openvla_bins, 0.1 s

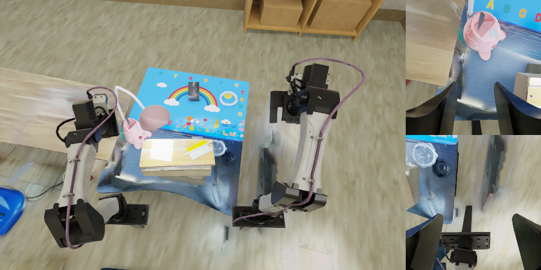R 282 -53 795, 0 -3 100, 100 4 0, 87. L -365 -28 917, -5 -31 95, 100 -8 3, 44. Camera 1086, 2 -46 -89

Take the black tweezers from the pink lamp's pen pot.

128 128 128 128 128 128 255 128 128 137 136 127 125 93
